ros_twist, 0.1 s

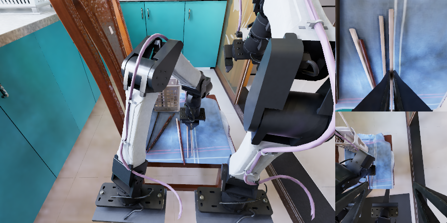R 279 -191 323, 49 0 -87, 1 -100 1, 90. L 319 -44 30, 12 1 -99, 0 -100 -1, 5. Camera -240 1 556, 78 8 -62, 7 -100 -4

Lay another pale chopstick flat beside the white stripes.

right_twist: {linear: {x: 0.000, y: 0.000, z: 0.000}, angular: {x: 0.00, y: 0.00, z: 0.00}}
right_gripper: {position: 0.090}
left_twist: {linear: {x: 0.000, y: 0.000, z: 0.000}, angular: {x: 0.02, y: -0.02, z: 0.00}}
left_gripper: {position: 0.000}
